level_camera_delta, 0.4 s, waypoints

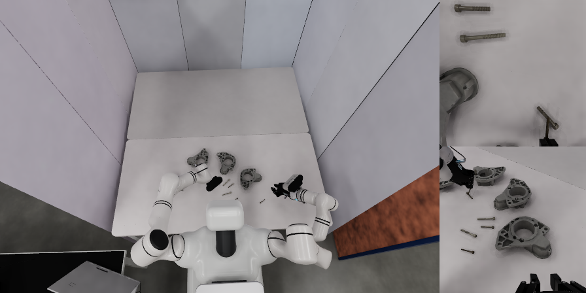R 276 1242 439, -48 74 46, 72 4 69, 20. L -123 1359 572, -11 92 38, -78 16 -61, 5. Camera 1386, -1 88 48, 100 1 0

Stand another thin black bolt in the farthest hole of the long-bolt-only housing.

R500500500500500500500 L483487443494447496495
